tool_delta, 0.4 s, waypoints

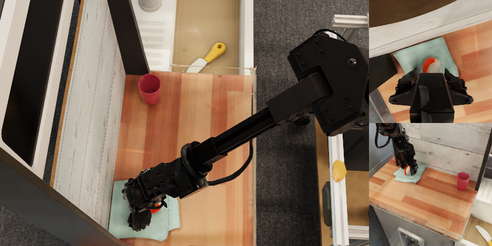R -66 756 160, -15 99 5, 35 0 94, 48. Camera 782, 0 93 38, 100 0 0

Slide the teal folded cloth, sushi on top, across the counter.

R499497511500482499501
